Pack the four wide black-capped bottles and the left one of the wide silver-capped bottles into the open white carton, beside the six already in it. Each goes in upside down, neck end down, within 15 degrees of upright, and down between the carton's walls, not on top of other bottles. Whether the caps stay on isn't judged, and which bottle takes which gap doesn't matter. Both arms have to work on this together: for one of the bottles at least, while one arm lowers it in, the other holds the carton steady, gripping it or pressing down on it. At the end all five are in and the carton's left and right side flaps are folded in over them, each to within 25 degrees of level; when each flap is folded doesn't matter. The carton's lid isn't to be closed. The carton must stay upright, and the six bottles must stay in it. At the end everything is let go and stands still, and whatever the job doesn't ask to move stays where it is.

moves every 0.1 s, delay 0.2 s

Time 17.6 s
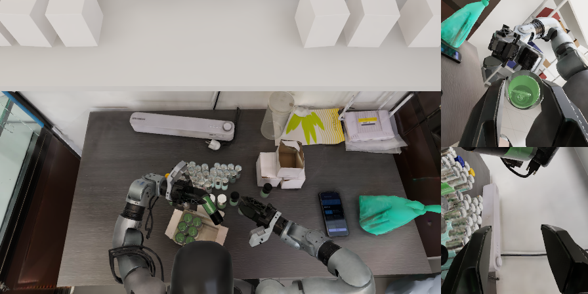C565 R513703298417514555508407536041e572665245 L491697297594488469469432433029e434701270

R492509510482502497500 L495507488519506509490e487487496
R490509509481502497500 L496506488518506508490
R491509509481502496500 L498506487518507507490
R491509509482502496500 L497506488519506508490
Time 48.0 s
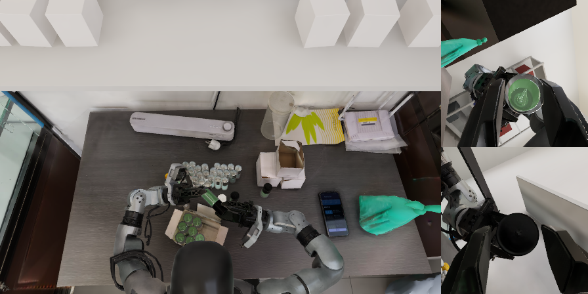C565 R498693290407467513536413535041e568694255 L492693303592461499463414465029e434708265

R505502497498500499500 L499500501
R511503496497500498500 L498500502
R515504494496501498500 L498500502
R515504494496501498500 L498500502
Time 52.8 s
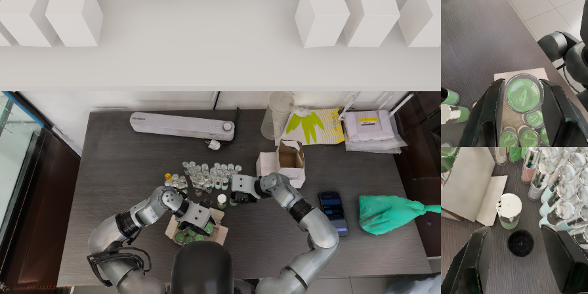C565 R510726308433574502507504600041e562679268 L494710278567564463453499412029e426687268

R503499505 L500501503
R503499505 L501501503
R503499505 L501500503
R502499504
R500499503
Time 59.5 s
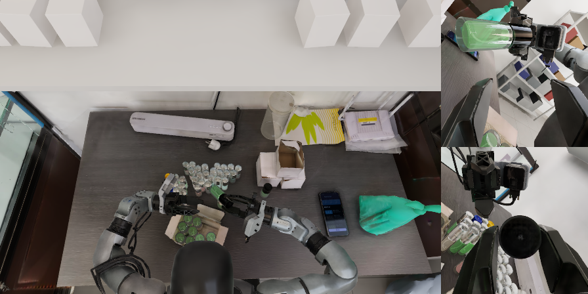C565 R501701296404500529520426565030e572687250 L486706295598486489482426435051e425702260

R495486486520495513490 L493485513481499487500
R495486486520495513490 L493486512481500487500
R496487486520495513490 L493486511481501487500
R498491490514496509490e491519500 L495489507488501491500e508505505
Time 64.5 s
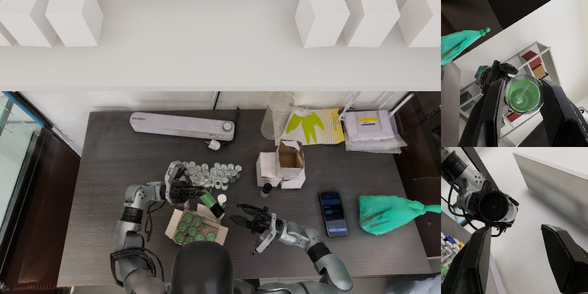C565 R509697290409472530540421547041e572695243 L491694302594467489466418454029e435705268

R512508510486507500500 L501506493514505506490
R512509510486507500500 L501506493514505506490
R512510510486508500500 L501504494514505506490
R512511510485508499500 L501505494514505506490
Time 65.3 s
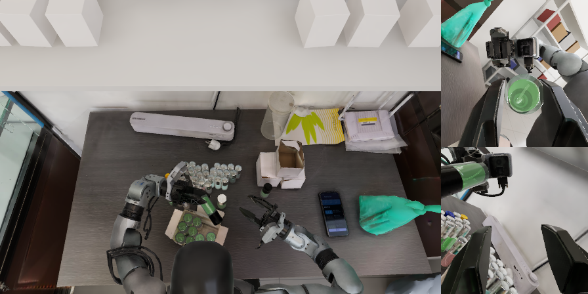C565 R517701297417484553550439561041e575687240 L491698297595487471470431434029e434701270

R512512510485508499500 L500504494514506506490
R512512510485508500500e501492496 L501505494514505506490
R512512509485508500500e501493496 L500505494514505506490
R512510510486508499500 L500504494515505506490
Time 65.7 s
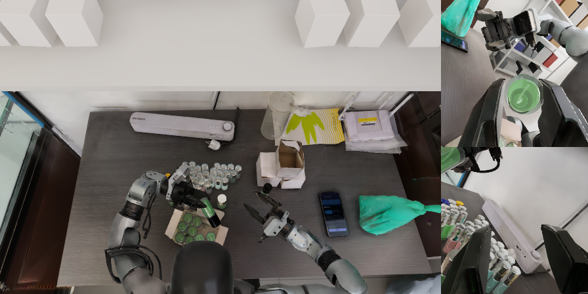C565 R521704300422493562556449565041e575683240 L491700295593500463470441425029e433699271

R511508511487507499500 L500504494514505506490e494488501
R511510510487507499500 L500504494514505506490e494487500
R511511510487507500500 L501503493514506505490
R512512509486508499500 L502504493513506505490
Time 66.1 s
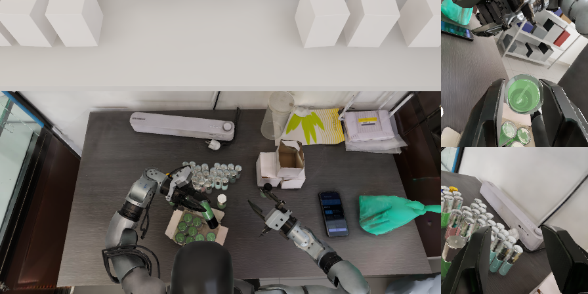C565 R524706304428504569562460567041e575680239 L491701293590514459470451418029e432697271

R512512510486508499500 L501504495514505506490
R512512509486507499500 L500504496515504506490
R511512509486507499500 L500504496515505506490
R512513509486508499500 L500504496515505506490
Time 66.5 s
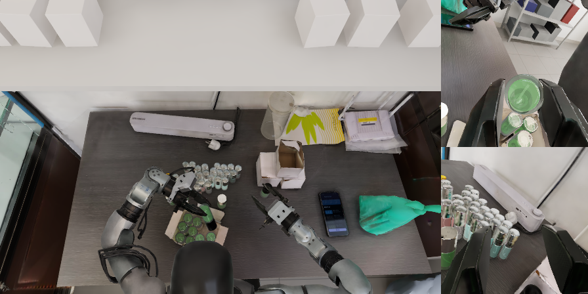C565 R528709308434515574569471567041e575676240 L492703290586526456467462414029e431694271

R512513509486508499500 L500505496514505506490e495487499
R512513509486508499500 L500505496514504506490e494487498
R512512509486507498500 L501504495513505505490
R512512509487507498500 L502505494513505504490
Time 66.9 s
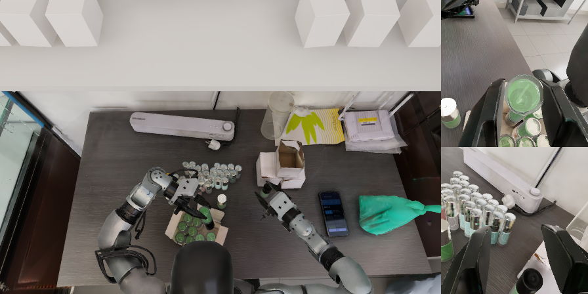C565 R531713311441527576575482564041e575675241 L491704289581540457464475410029e430691270

R512512509487507498500 L500505497514504505490
R510509506491505498500 L500503499510503503490
R509509506492505498500 L500503500510503503490
R509508506492505499500 L500503501510503504490e498490499
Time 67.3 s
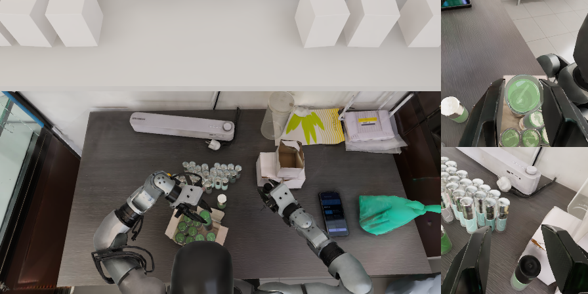C565 R534716314447539575579492560041e575674242 L492706286575550458459485410029e428688270

R509507507492505499500 L500503500510503504490e497489499
R510507507493505498500 L500503500509502503490
R509508506493505498500 L501504498507502502490
R509507506494505498500 L500502500508502502490
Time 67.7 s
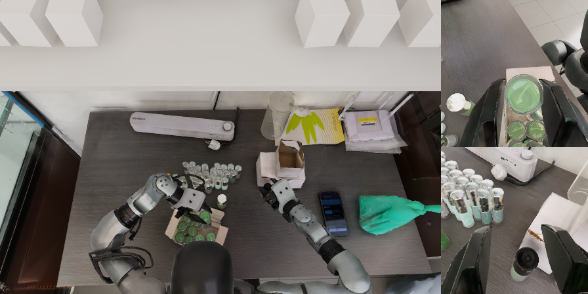C565 R536719316451546574582497557041e575675243 L492707285571559461456493410029e428686270

R508506505494505499500 L500502502508502503490
R508505505497503499500 L500502502505501502490
R507505505 L500502502503500500490
R507505505 L500502502
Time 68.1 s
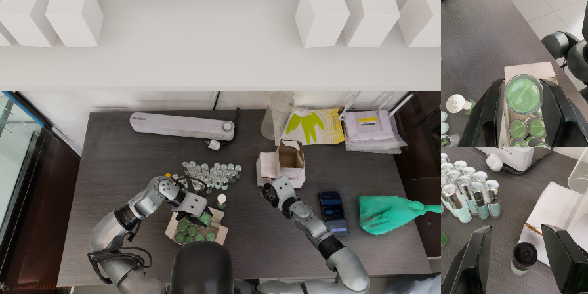C565 R537721317454552572585502553041e574676245 L492708284568563462453497412029e427685269

R506505504 L500502503e498495499
R507505504501501497500 L500501503e498494499
R506504504 L500501502
R506504504 L501501501
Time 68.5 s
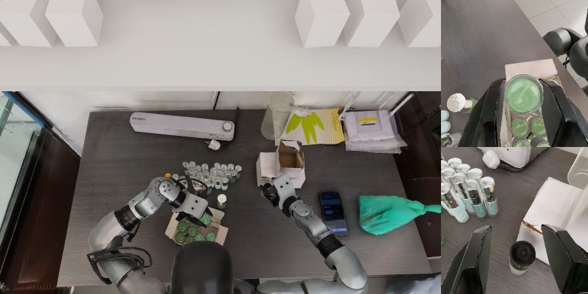C565 R537723318454553572585503552041e574678246 L492709284567564463453499412029e427685269

R505504504 L500501502
R505504504 L500501502
R505504504 L500501502
R505504504 L500501502
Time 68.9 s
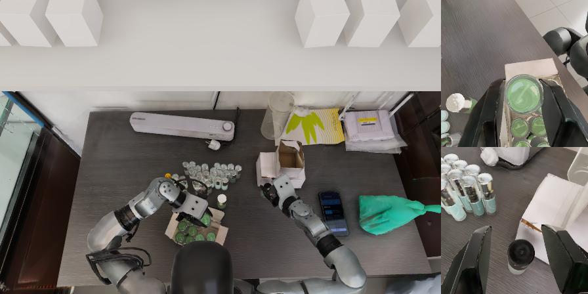C565 R538725318455553572586503552041e574679246 L492710284567564463453499412029e427684269

R504504504 L500502502
R504502503 L500501502
R504500503 L500500503
R504499502 L500500503
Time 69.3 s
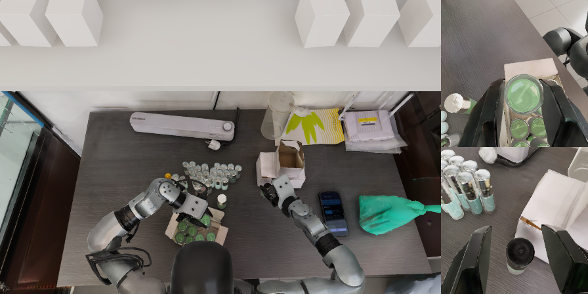C565 R538726319455553572586503551041e574681247 L492711284568564463453499412029e427684269

R504499502 L500500503
R504499502 L500500503
R504499502 L500500503
R504499502
R503499501
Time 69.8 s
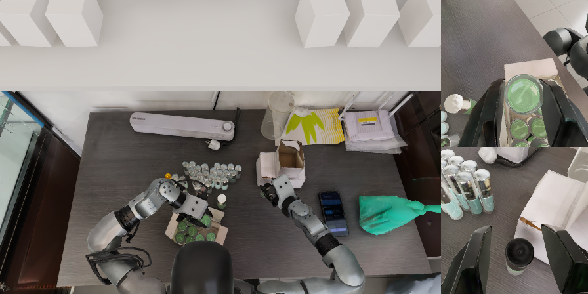C565 R538726319455553572586502552041e574681247 L492711284568564463453499412029e427684269

R502499501
hold
hold
hold
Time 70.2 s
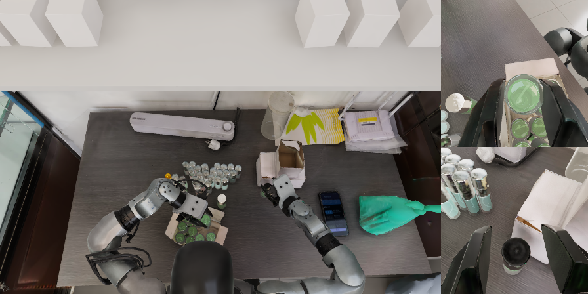C565 R539726319456553572586501551041e574681247 L492711284568564463453499412029e427685269

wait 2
R501505500 L500506499
R501511500 L501511498
R500514500 L501515498
R499515498 L501517498
R499513498 L501516498
R499513499 L503516499
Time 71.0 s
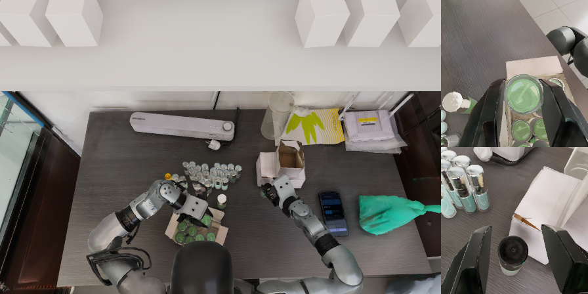C565 R539729320456553573586500551041e574683247 L492714284569563464454500411029e427686269

R499514499 L504516499
R499514498 L505515498
R499514498 L505515498
R498513498 L506515498
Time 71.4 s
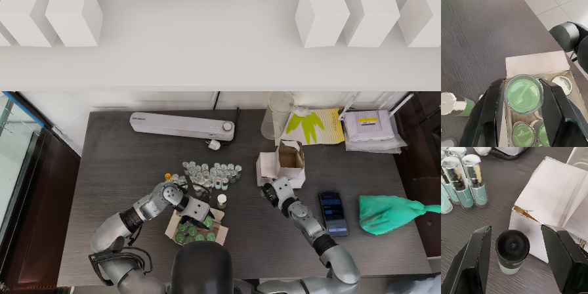C565 R540733320457553573586500551041e573686247 L494720284568563464454500411029e427689269

R498513498 L506515498
R498512498 L506515497
R498510498 L506516497
R498509498 L506515497
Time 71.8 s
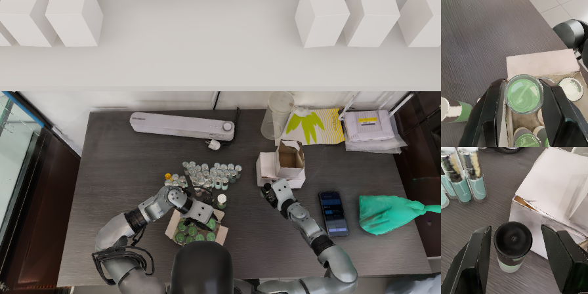C565 R540736320457553573586500551041e573688248 L496725283569563464454500411029e429692269

R497507498 L504515498
R497506498 L503515499
R497504498 L502511499
R497503498 L501507499
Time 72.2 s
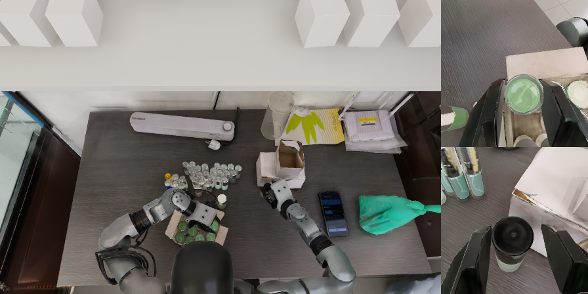C565 R540738320457553573586500551041e573690248 L498730283568563464454499411029e430695270

R497503498 L500503499
R497503498 L500502500
R498502498499499501460 L500501500500500501514
R498501499499499500460 L500501500500500501509
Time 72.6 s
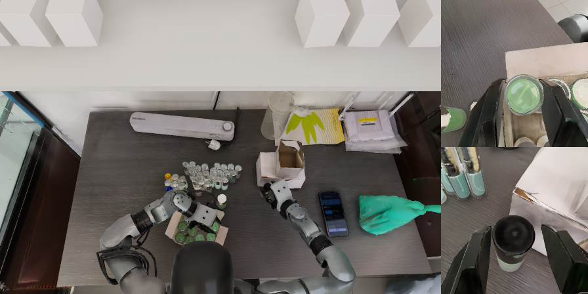C565 R540739320457553573586500551041e573690248 L498732282568563464454499411029e430696270

R499501500500500500471 L500501499500500501507
R499501499500500500471
R499501499500500500471
hold
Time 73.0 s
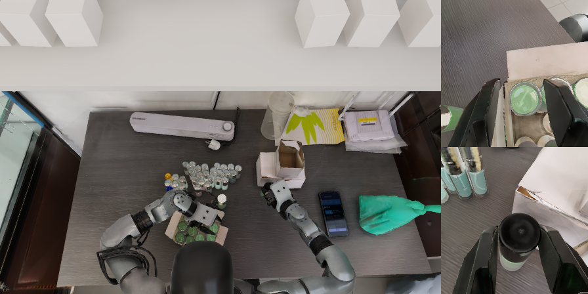C565 R539739319456553573586501552030e572690248 L498732283568564464454499411038e431696270

R500491499 L500494500
R500481499 L500488500
R500476500500499501490 L499487500500500500514
R498475503501497502490 L499488500499500499514
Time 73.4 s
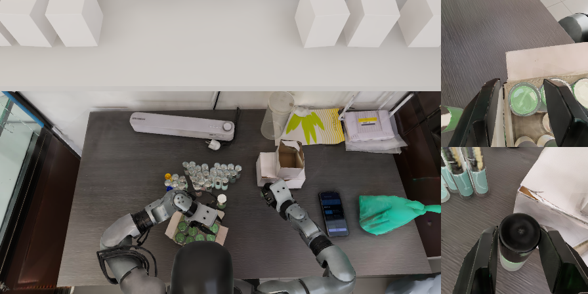C565 R539738319456554572585500552030e573689248 L498731283568565464454500411038e431695270

R498476504501496501490 L498490500499500499507
R499477504502496501490 L498489501
R499477503502496501490 L498489501
R499477503502496501490 L499489501
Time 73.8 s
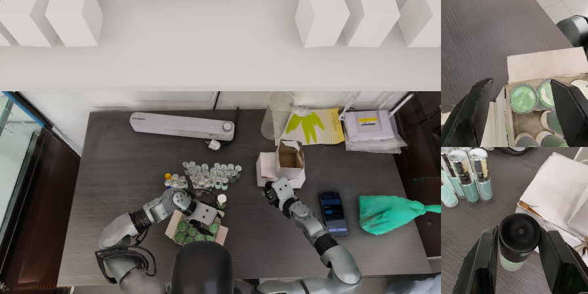C565 R539732318454555570583501555030e574684247 L498728283567565464454500411051e430693270

R499476503502496501490 L498490500
R500483503 L499493500
R499469503501494501490 L497485501
R499452503501489501490 L495477503
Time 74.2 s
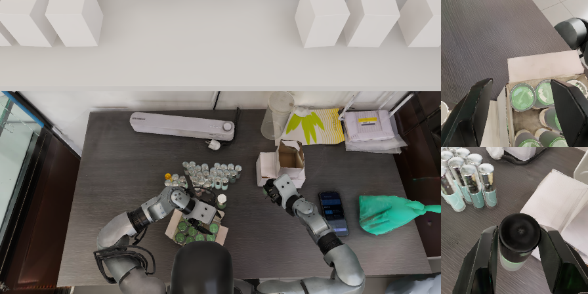C565 R539726318450554567580501559030e574680247 L497725283567565464454500411051e429692270

R496459500508487500490 L493480504495496496500
R492480495514488500490 L493490504490491493500
R488491493520487500490e503509490 L492496504487489491500e491512489
R484488494523486500490e503512492 L492496506487489490500e492512489
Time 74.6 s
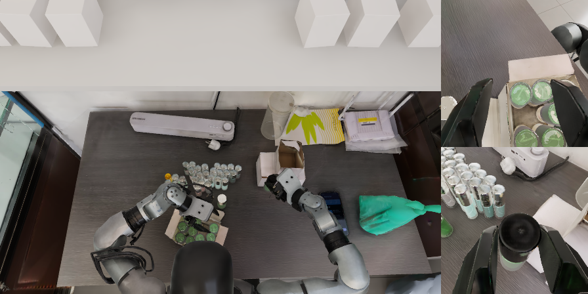C565 R538716317442553562572499569030e574676246 L495720284569563464456498410051e428690269

R484484496524486500490 L492494507488489490500
R484483496524485499490 L492494507488489491500
R486486495521487499490 L493493505488491492500
R488487494518490499490 L495491504489492492500
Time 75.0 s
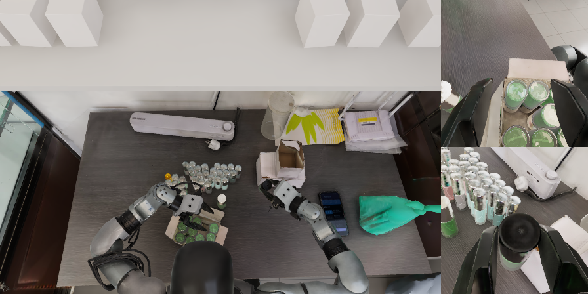C565 R533716314431539561560483578030e575679243 L492720286580550466468487406051e425693266

R488487493515491500490 L495490504490493493500
R488487493515491500490 L495491503490493493500
R487487493515491501490 L495491504490493493500
R489488493515492500490 L495492503490493493500
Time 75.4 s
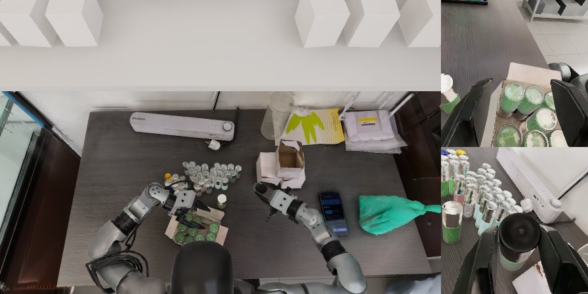C565 R528714311423528558549468581030e575683243 L490718287586539468475478406051e424694264

R488488493515492500490 L495491504490493493500
R488488492515492500490 L495491503489493493500
R488489492514492500490 L495491504489494494500
R489489492514491500490 L495491503489494494500
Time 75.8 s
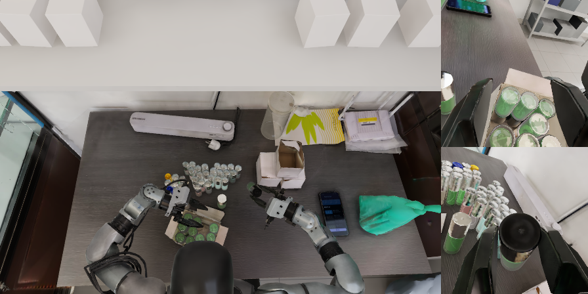C565 R524711307417520553540455580030e575685242 L489716288591529471480469407051e423695262

R489489492514491500490 L494492504489494494500
R489488492514491500490 L494492503489494493500
R488488491514491500490 L494491504489494493500
R488488491515491501490e497513501 L494491504489494493500
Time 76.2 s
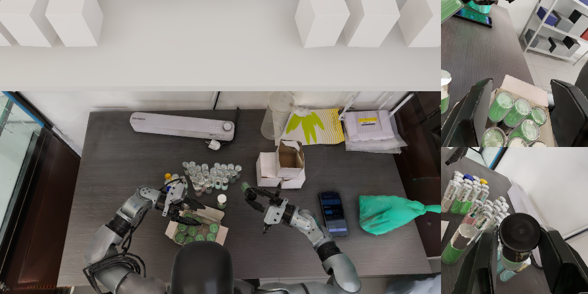C565 R520709304412513546531443576030e574689243 L487713289594520474484458411051e422695261

R488488492514492501490e496514502 L494491504489495493500
R489488492514492501490 L494492503489495493500
R489490491514492500490 L494491504489495493500
R489490491514491500490 L494491503489495493500
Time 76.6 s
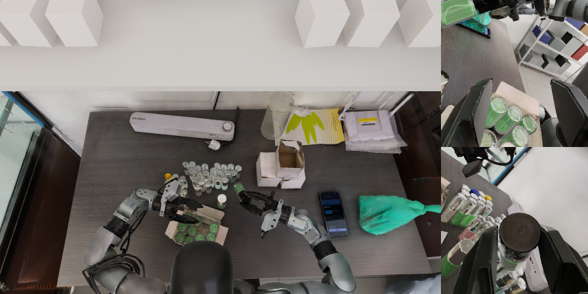C565 R515707301407506537523432569030e573693244 L486711290597510477485449415051e421695260

R489489491514491500490 L494491504489495493500
R489489491514491500490 L493492504488496493500
R488490490513491501490 L493492504488496493500
R488490490513491501490 L493492504488496493500
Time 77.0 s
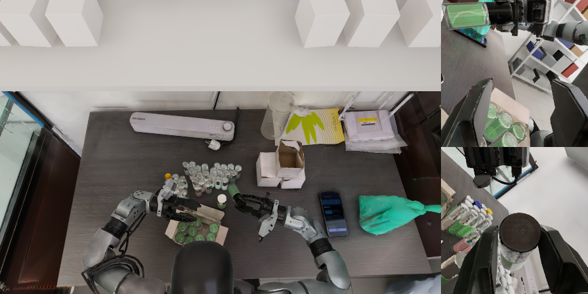C565 R511705297404502527515421560030e571696246 L484709291598500481485440422051e421696259

R488490490514491501490 L494492503488497493500
R489489490514491501490 L494491504489497493500
R489490490513491501490 L493492504488497493500
R489490490513491501490 L493492503488497492500e500508496
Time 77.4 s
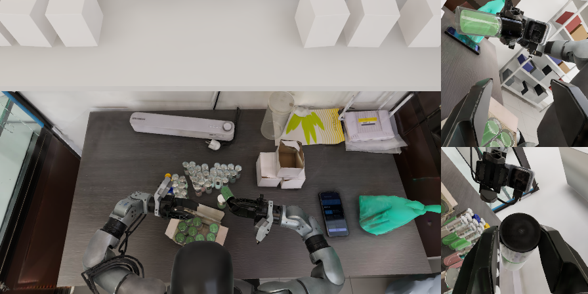C565 R506703294401499516508413548030e569699248 L482706292598491485483431430051e421696258

R489490490513491501490 L493492503488497492500e501509496
R489490490513492501490 L494491504489498493500
R490491491512492501490 L494490504491498493500
R491491492511493501490 L494492503491499493500
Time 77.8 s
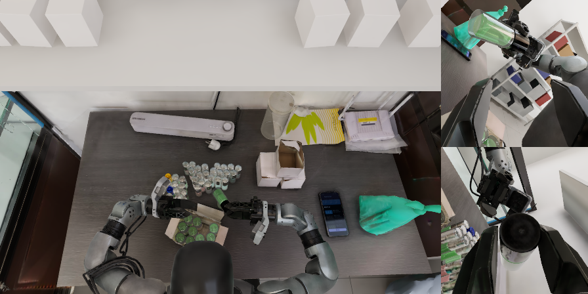C565 R502701291400498505503406535030e567701251 L481705292598482490479423439051e421698257

R492491493509494501490 L495493503492499494500
R493492493508494501490 L495494503492499495500
R493492493508494502490 L496494502493499495500e502508498
R493492493507494502490 L496495502493499495500e503510497
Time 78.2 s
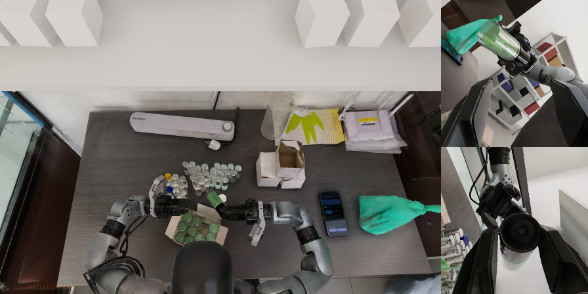C565 R499699288400499497500403524030e565702254 L479703293597475493475419447051e421699257

R494493495506496501490 L495496502494499496500
R495492496506496501490 L495496503496499498500
R495492495506496502490 L496497502496499497500
R496492495505496502490 L497497501496499497500
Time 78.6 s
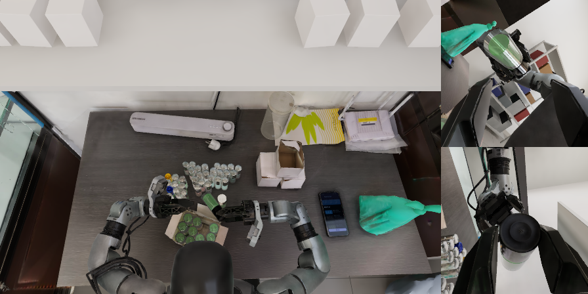C565 R496698286400500491498401517030e563703256 L479701294595470495471417453051e422701257

R497493497504497502490 L497496501496499496500
R496493496504496502490 L497497501496500497500e503509498
R496493496504496502490 L496497502496500497500e504510499
R496493496504497502490 L496498502496499498500
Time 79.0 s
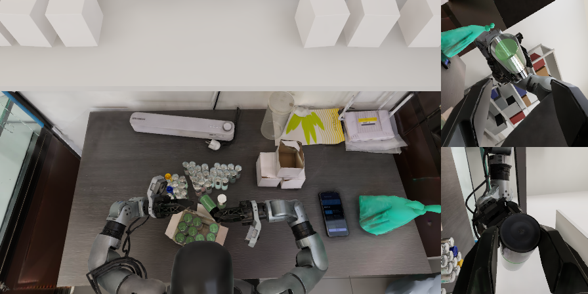C565 R495697285401501487497401511030e562703257 L478700294594467496469416456051e422702257

R496494496504497502490 L495498502496499498500
R496493496504496502490 L497498501496499497500
R495492495505496502490 L497497501495500496500
R496493496504496502490 L497497501496500496500
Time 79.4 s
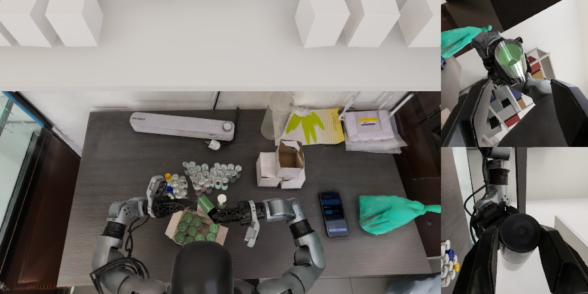C565 R494697284401502484497400507030e561703259 L478700294594465497467415459051e423704257

R496494496504496502490 L497497501495500497500
R497493496504496502490 L497497501496500497500e504508499
R498495498502498502490 L498498501497500498500e504507499
R499495499 L497500501
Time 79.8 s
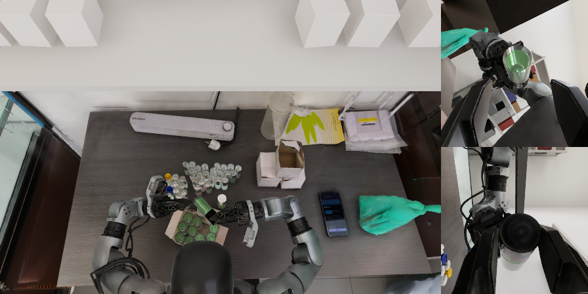C565 R492696283402503480497400502030e560703260 L477699295592462498464414463051e424704257

R499494499 L497501500
R499494499 L498500500
R499494499
R500494499
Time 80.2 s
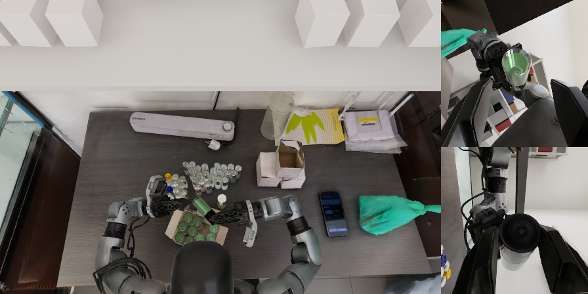C565 R492696283402503480497400501030e559703261 L477699295592461499464414464051e425706257

R500495499
R500497499
hold
hold
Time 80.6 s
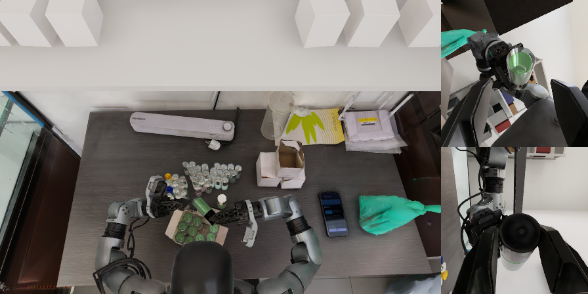C565 R492695282402502479498400500030e559703261 L477699295592461500463414465051e424706257

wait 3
L505498501
L509495501
L512493501
L513491501
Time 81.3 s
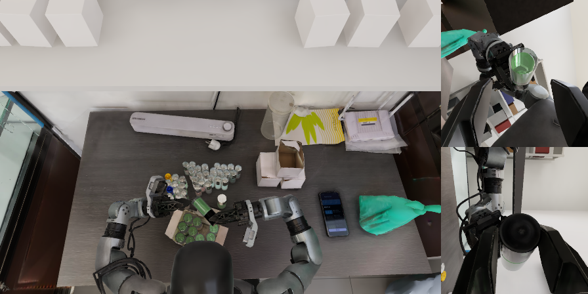C565 R492695282402501479499400500030e559703261 L477698295592461500464414465051e425706257

L514491501e510510503
L513490501e511511504
L512491501501500500493
L512492501501500501493
